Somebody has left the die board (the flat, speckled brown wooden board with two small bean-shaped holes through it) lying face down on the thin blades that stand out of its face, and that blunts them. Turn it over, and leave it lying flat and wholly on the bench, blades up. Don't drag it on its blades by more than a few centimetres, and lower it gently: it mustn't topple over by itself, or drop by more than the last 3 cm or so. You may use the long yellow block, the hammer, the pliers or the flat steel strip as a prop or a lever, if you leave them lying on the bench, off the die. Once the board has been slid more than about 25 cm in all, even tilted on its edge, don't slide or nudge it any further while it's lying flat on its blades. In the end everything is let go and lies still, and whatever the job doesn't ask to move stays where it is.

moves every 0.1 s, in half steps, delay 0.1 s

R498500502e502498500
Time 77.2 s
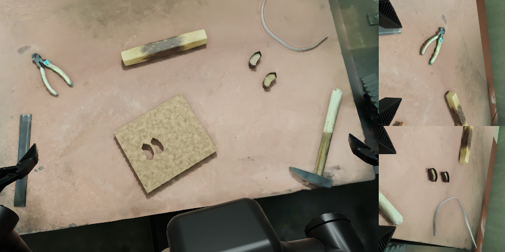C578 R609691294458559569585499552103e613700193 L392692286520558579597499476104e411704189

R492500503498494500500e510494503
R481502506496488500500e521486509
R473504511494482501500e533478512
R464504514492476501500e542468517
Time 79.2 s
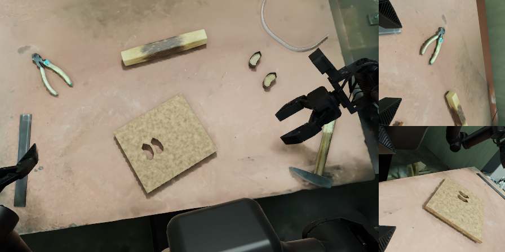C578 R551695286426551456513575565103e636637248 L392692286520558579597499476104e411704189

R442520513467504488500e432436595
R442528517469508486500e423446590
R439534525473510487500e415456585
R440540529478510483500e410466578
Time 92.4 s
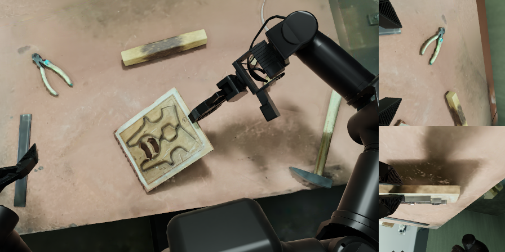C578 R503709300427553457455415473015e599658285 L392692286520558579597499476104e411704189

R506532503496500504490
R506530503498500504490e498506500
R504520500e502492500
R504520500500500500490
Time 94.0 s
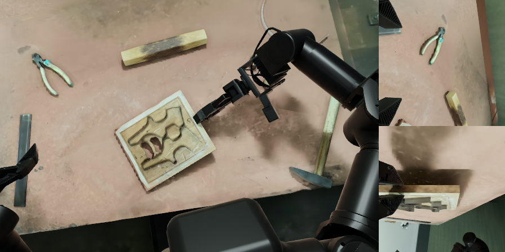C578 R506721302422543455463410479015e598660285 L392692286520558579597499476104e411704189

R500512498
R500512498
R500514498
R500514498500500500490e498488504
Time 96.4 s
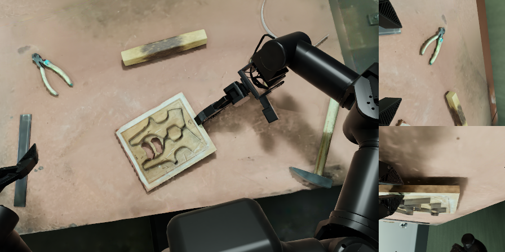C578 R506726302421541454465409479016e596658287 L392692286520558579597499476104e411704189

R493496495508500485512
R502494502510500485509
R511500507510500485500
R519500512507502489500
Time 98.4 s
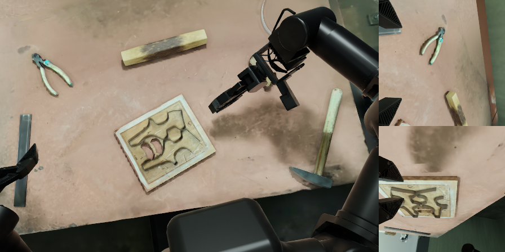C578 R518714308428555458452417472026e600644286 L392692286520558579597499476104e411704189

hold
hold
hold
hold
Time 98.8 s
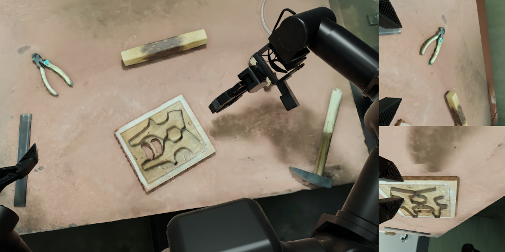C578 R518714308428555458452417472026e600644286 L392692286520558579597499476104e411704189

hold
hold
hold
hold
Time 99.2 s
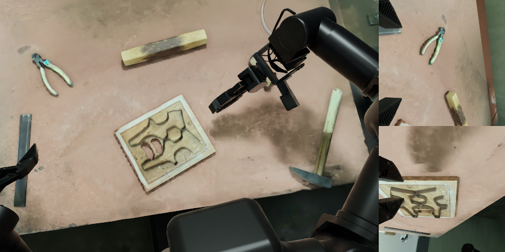C578 R518714308428555458452417472026e600644286 L392692286520558579597499476104e411704189

done
